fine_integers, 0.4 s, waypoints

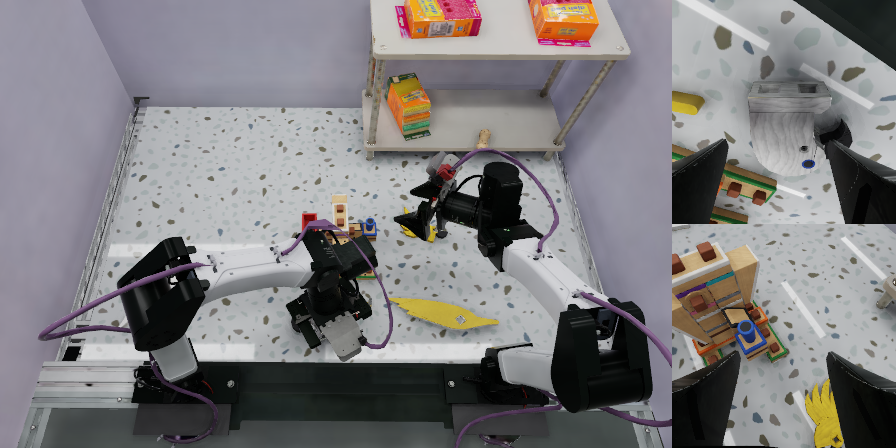R 319 -132 178, 48 84 -26, 87 -49 0, 70. L 132 33 57, -22 -14 -97, -50 87 -1, 82. Camera -170 15 961, 49 0 -87, 0 -100 1
31909,-13185,17813,-18104,-10597,-13945,6978,13213,3313,5731,7453,-27958,1122,8215

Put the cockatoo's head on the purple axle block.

31928,-13183,17824,-18101,-10596,-13958,7064,12422,3142,2479,7557,-27832,1064,8344
